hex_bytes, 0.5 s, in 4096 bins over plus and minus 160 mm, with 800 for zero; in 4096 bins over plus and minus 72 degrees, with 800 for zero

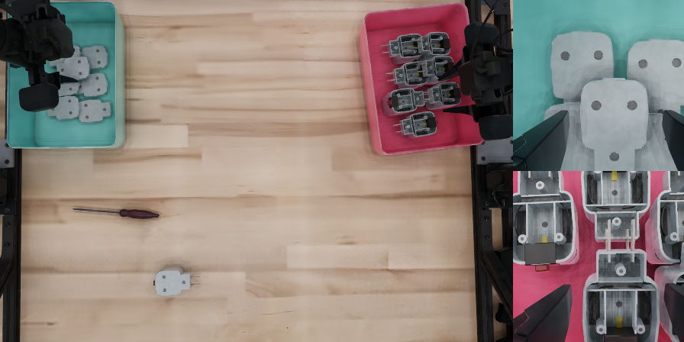R 350 640 160, -44 90 -6, -14 0 99, 51. L -320 663 214, 31 95 3, 11 0 -99, 52. Camera 700, 2 100 4, 100 -2 0

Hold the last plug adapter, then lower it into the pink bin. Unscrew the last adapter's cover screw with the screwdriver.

9DE7A95377F781A7FE5FD94787F47C8017F97FF59A
